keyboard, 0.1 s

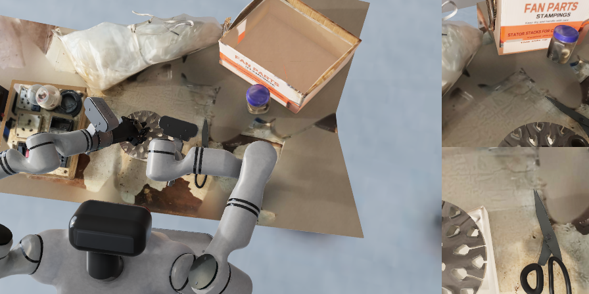R -118 1348 202, 8 99 8, 96 -6 -28, 10. L -238 1316 308, 58 74 33, 59 -11 -80, 14. Camera 1462, -2 98 19, 100 2 0

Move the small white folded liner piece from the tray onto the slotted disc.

R> x9 L> f3 x14
